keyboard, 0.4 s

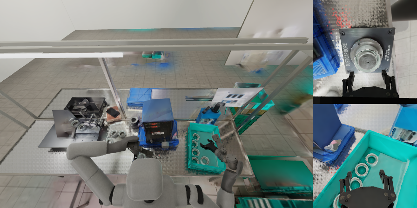R 384 967 411, -31 57 76, 93 0 38, 72. L -179 1025 322, 0 100 0, -21 0 -98, 72. Camera 1168, -2 75 66, 100 2 0

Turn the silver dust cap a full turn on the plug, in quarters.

L> d1 f22 w1
